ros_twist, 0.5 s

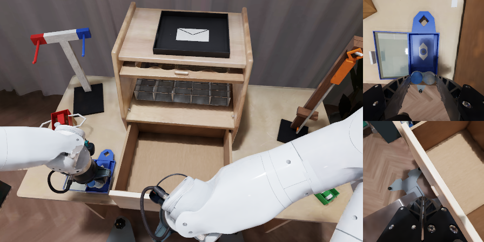R 219 4 145, 12 28 -95, 83 -55 -5, 0. L 333 268 59, 1 1 -100, 0 -100 -1, 53. Camera 83 -40 821, 56 3 -83, 5 -100 0

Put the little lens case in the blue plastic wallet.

right_twist: {linear: {x: 0.007, y: 0.032, z: 0.005}, angular: {x: 0.00, y: -0.07, z: 0.03}}
right_gripper: {position: 0.000}
left_twist: {linear: {x: 0.000, y: 0.000, z: 0.000}, angular: {x: 0.00, y: 0.00, z: 0.00}}
left_gripper: {position: 0.043}
